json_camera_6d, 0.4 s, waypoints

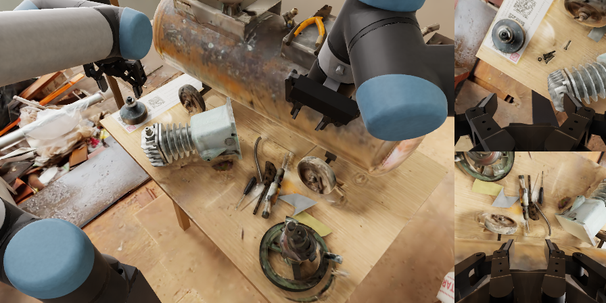R 154 -65 612, -8 41 91, -87 -48 13, 41. L -263 -149 806, 2 62 78, 97 19 -17, 85. Camera 729, -1 -62 -79
{"right": {"position": [0.154, -0.065, 0.612], "rotation": [-0.486, 0.781, -0.393, -0.870, -0.475, 0.131], "gripper": 0.041}, "left": {"position": [-0.263, -0.149, 0.806], "rotation": [0.252, -0.759, 0.600, 0.968, 0.188, -0.169], "gripper": 0.085}}

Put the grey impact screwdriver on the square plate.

{"right": {"position": [0.143, 0.037, 0.732], "rotation": [-0.430, 0.822, -0.374, -0.886, -0.463, 0.000], "gripper": 0.041}, "left": {"position": [-0.263, -0.150, 0.806], "rotation": [0.252, -0.759, 0.600, 0.968, 0.187, -0.169], "gripper": 0.085}}
